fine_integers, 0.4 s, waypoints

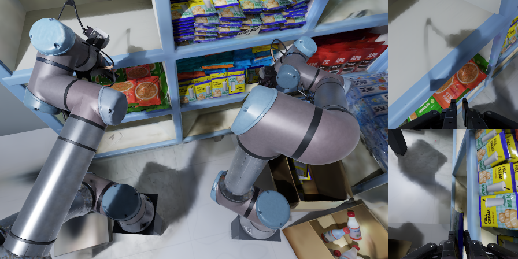R 536 -265 487, 9 30 -95, 95 27 18, 17. L 375 316 752, 47 1 -88, -43 -87 -24, 12. Camera -155 -2 1346, 48 3 -87, 5 -100 0
53583,-26481,48713,-17782,-24178,-4564,1721,37508,31566,75156,-28241,7489,-7013,1158

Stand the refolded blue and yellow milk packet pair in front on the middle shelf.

59626,-28502,48941,-19986,-26185,-5297,0,37507,31577,75160,-28248,7461,-7005,1137
